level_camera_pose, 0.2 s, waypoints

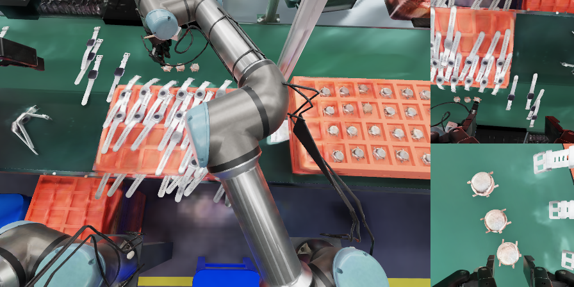R -207 685 661, -2 100 4, -35 3 -93, 40. L -370 321 297, 1 87 49, -100 0 1, 88. Camera 737, 0 92 39, 100 1 0
R448671415498600504465503407040 L407580324501587549400500501088

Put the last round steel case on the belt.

R448671415498600504465503406040
